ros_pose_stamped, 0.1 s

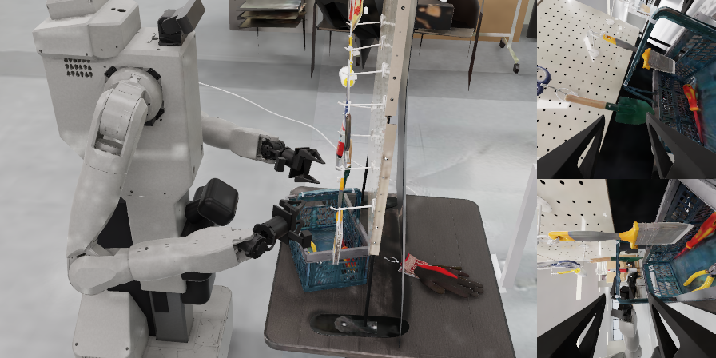R 467 -156 241, 59 80 -8, -6 -5 -100, 64. L 510 48 247, 76 -65 5, -18 -29 -94, 62. Camera 523 -1534 1299, -9 82 -56, 99 11 0
right_pose: {position: {x: 0.4675, y: -0.1558, z: 0.2409}, orientation: {x: -0.695, y: 0.236, z: -0.203, w: 0.648}}
right_gripper: {position: 0.0636}
left_pose: {position: {x: 0.5101, y: 0.0485, z: 0.2473}, orientation: {x: -0.389, y: 0.567, z: -0.702, w: 0.184}}
left_gripper: {position: 0.0624}

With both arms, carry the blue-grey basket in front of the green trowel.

right_pose: {position: {x: 0.4743, y: -0.1399, z: 0.2467}, orientation: {x: -0.693, y: 0.197, z: -0.177, w: 0.670}}
right_gripper: {position: 0.0643}
left_pose: {position: {x: 0.5239, y: 0.0303, z: 0.2529}, orientation: {x: -0.324, y: 0.613, z: -0.692, w: 0.203}}
left_gripper: {position: 0.0640}
